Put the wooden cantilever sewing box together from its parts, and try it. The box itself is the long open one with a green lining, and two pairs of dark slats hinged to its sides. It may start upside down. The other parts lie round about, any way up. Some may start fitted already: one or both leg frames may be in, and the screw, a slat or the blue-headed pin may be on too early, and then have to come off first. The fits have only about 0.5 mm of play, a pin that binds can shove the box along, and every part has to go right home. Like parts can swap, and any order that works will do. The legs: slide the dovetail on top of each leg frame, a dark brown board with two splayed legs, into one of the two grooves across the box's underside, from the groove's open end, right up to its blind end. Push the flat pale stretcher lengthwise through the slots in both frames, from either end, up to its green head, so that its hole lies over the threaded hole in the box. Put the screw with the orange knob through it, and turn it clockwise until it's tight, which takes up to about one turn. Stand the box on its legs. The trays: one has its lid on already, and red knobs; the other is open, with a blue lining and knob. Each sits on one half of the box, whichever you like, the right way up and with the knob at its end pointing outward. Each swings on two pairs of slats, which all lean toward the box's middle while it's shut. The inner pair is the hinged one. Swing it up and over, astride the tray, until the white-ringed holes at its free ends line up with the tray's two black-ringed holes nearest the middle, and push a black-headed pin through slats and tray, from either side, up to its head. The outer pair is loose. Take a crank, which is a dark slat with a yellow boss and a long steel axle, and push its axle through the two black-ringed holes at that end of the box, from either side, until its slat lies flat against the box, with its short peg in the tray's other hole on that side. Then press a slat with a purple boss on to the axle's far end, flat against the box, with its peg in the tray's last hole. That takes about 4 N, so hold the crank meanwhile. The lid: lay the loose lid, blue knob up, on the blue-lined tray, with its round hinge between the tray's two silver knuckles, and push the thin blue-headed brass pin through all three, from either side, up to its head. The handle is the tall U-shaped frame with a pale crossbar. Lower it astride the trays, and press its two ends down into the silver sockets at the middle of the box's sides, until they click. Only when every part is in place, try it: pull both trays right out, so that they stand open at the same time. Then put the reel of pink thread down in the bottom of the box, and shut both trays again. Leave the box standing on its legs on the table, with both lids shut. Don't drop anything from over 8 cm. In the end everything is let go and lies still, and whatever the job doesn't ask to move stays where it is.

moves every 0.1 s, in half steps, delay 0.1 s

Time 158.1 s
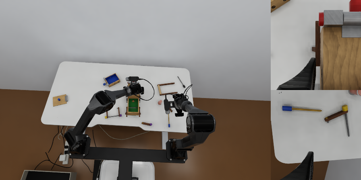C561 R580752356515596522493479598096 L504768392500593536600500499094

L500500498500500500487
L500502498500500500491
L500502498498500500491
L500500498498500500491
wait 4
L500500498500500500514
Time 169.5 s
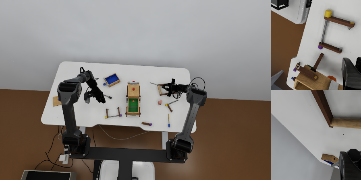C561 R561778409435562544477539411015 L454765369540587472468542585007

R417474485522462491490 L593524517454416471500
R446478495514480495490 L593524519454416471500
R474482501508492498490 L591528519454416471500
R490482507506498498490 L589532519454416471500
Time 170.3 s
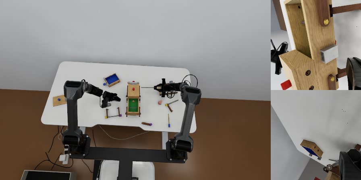C561 R547776406429561534500548412015 L481774377580560497440580511000

R498488506 L540506494492492494500
R498492506 L522504491494498496500
R500496504 L509506489494498498500
L507506488
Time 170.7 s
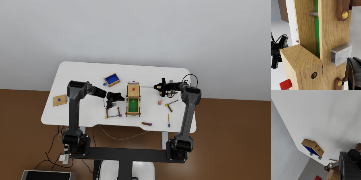C561 R547775406429561535500550413015 L487774378581558501442581505000

L507506488
L507506488
L507504488
L506502492
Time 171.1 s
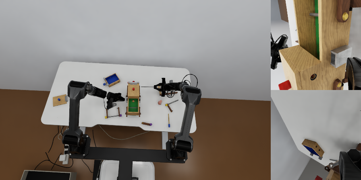C561 R547775406429561535500550413015 L487775378581558501442581504000

L504500496
hold
hold
hold
R498500502
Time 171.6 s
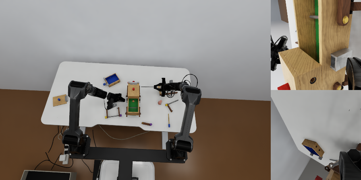C561 R547775406429561535500550413015 L488775377581558500442581503000

hold
R496500502
R496500502
R490500503
R482500501
R480500501
R478500501
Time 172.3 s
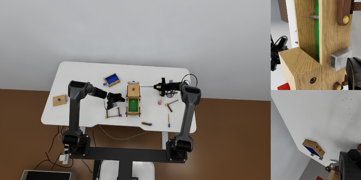C561 R546775407429561536500550413015 L488775377581558500442581502000

R478500499
R480500499
R484500501
R490500501
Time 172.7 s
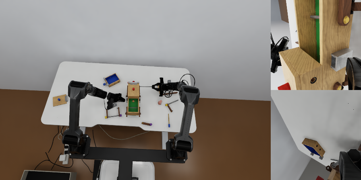C561 R543774407429561535500550413015 L488775377581558500442581502000

R496494498498500500490
R500488498
R506480496494500500490
R510474495492500500490
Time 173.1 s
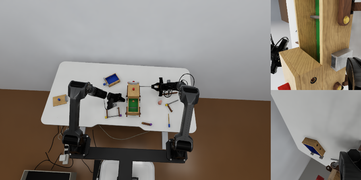C561 R542774407429561535500550413015 L488775377581558500442581502000

R512472491492500500490
R514472491492498502490
R510480491
R506488494
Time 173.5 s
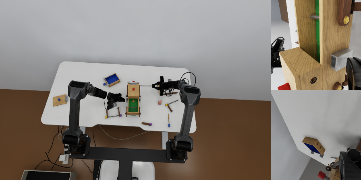C561 R543770406430563534500547412015 L488775377581558500442581502000

R502492496
R500492498
R500492498
R500494498
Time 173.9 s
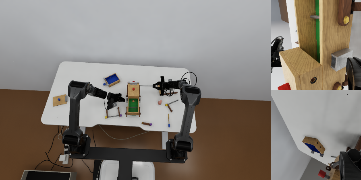C561 R544770406430563533499546411015 L488775377581558500442581502000

R500494498
R500496500
hold
hold
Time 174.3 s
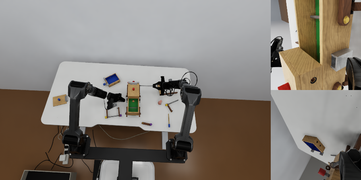C561 R544769406429562532500546411015 L488775377581558500442581502000

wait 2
R500494496
R500486492498500500490
R501478486494500500490
R501472478490502501490
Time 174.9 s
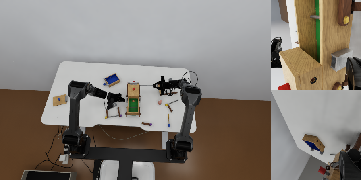C561 R544767405429563532501546411015 L488775377581558500442581502000

R500472470488502501490
R500472464488502501490
R502476460488502501490
R501480456488502501490
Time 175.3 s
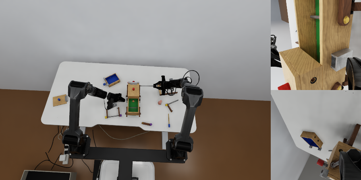C561 R544762401429564529501542409015 L488775377581558500442581502000

R499484454488502501490
R499490452488502501490
R497496450486502501490
R497500448486500501490
